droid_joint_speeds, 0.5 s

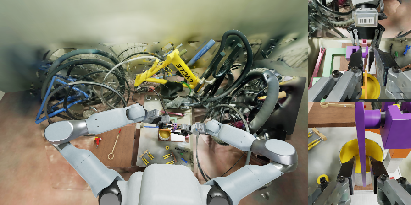R joints -133 -31 64 106 63 17 -33, 379 -74 137, 4 85 -53, 100 -2 4, 20. L joints 126 43 -90 -116 -82 22 28, 377 -64 279, 2 -74 -68, -100 0 -2, 17. Camera 79 34 1187, 46 3 -89, 5 -100 -1

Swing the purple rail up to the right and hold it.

[-0.01, 0.00, 0.00, 0.01, -0.02, 0.01, 0.03, 1.00, 0.00, 0.00, 0.00, 0.00, 0.00, 0.00, 0.00, 0.83]
